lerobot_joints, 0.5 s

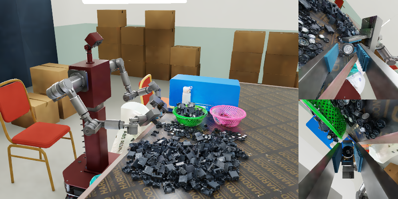R joints -60 93 81 -63 74 69 52, 506 29 107, 23 93 -27, -71 -3 -70, 23. L joints -110 -94 107 -95 -60 65 10, 501 54 113, 32 -91 -27, -63 -42 65, 37. Camera 1034 -1616 863, -32 88 -34, 94 34 0
{"right_j1.pos": -60.4, "right_j2.pos": 93.0, "right_j3.pos": 81.0, "right_j4.pos": -63.1, "right_j5.pos": 73.5, "right_j6.pos": 68.5, "right_j7.pos": 52.4, "right_grip.pos": 31, "left_j1.pos": -109.6, "left_j2.pos": -93.7, "left_j3.pos": 106.9, "left_j4.pos": -94.8, "left_j5.pos": -59.7, "left_j6.pos": 65.1, "left_j7.pos": 10.1, "left_grip.pos": 49}

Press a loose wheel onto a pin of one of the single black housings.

{"right_j1.pos": -60.4, "right_j2.pos": 93.0, "right_j3.pos": 81.0, "right_j4.pos": -63.1, "right_j5.pos": 73.6, "right_j6.pos": 68.5, "right_j7.pos": 52.6, "right_grip.pos": 0, "left_j1.pos": -109.8, "left_j2.pos": -94.0, "left_j3.pos": 107.1, "left_j4.pos": -94.6, "left_j5.pos": -59.4, "left_j6.pos": 65.0, "left_j7.pos": 9.9, "left_grip.pos": 0}
